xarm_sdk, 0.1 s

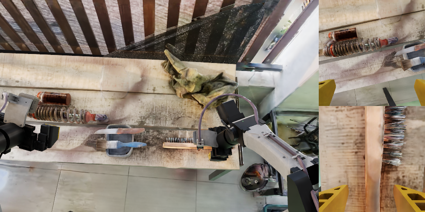R 273 -148 21, -3 34 -94, 100 0 -3, 54. L 279 368 266, 54 -15 -83, -26 -97 0, 94. Camera 69 18 904, 38 2 -92, 0 -100 -2
right.set_servo_cartesian([273.4, -148.4, 20.5, -177.9, -19.6, 89.3])
right.set_gripper_position(490)
left.set_servo_cartesian([279.1, 367.7, 266.4, 179.8, -34.2, -14.8])
left.set_gripper_position(850)

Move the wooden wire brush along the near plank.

right.set_servo_cartesian([278.1, -158.6, 74.1, -179.1, -19.3, 89.8])
right.set_gripper_position(498)
left.set_servo_cartesian([279.2, 367.8, 266.5, 179.9, -34.2, -14.9])
